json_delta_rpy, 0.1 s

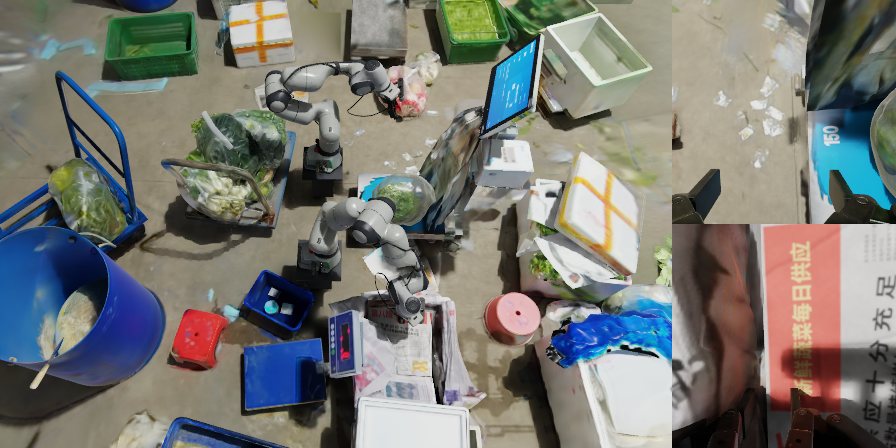R 369 -577 271, -2 20 -98, -6 -98 -20, 33. L 345 359 656, 43 2 -90, -2 -100 -3, 88. Camera 50 -1195 2413, 0 45 -89, 100 2 1

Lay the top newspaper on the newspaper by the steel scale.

{"right": {"grip": 0.34}}
